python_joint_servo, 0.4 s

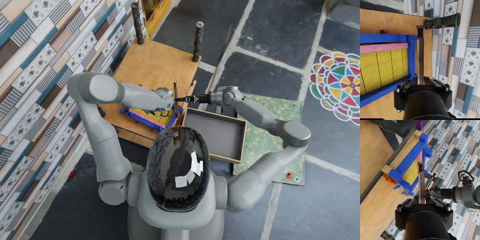R joints 23 44 -76 87 -61 28 37, 480 50 490, -2 97 -24, -51 19 84, 18. L joints 107 76 -57 -113 23 -23 65, 507 271 480, 46 56 -69, 23 67 70, 18. Camera -41 0 1533, 36 2 -93, 9 -100 2
right.servo_j([0.398, 0.762, -1.323, 1.513, -1.062, 0.481, 0.653])
right.gripper.move(0.018)
left.servo_j([1.869, 1.335, -1.000, -1.979, 0.409, -0.394, 1.129])
left.gripper.move(0.018)

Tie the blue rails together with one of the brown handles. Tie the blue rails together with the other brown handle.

right.servo_j([0.401, 0.762, -1.324, 1.516, -1.059, 0.480, 0.650])
right.gripper.move(0.000)
left.servo_j([1.933, 1.334, -1.034, -1.958, 0.440, -0.382, 1.164])
left.gripper.move(0.000)
